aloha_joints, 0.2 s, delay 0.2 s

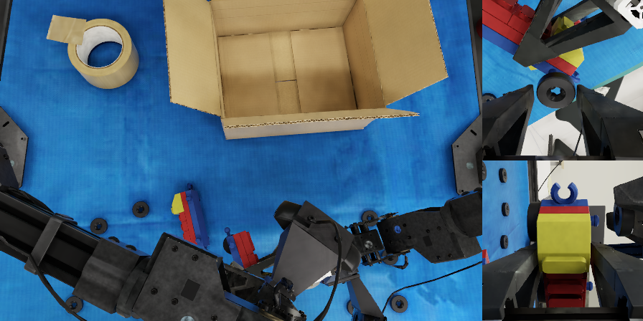R joints 24 19 45 9 -63 -94, -173 -13 133, -28 96 -3, -1 3 100, 31. L joints -23 36 -43 1 97 -77, -204 -11 181, 1 -1 -100, -58 -81 0, 27. Camera -135 11 681, 21 -2 -98, 1 -100 2
[-0.398, 0.625, -0.746, 0.010, 1.684, -1.351, 0.47, 0.424, 0.332, 0.790, 0.159, -1.097, -1.641, 0.55]

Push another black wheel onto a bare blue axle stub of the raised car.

[-0.386, 0.582, -0.671, 0.013, 1.634, -1.342, 0.27, 0.424, 0.332, 0.790, 0.159, -1.097, -1.641, 0.36]
